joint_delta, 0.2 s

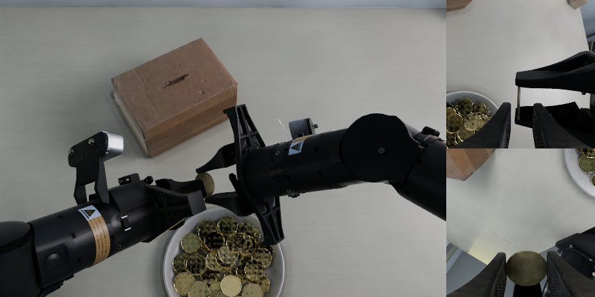R joints 38 80 -51 49 37 70, 191 11 210, 11 72 -68, -83 -31 -46, 32. L joints -68 61 -36 41 22 -106, 172 39 228, 55 -60 -59, -10 -74 66, 17. Camera 4 -8 663, 47 2 -88, 3 -100 0

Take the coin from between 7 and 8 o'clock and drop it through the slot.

R500500500500500500498 L515526500524477479501
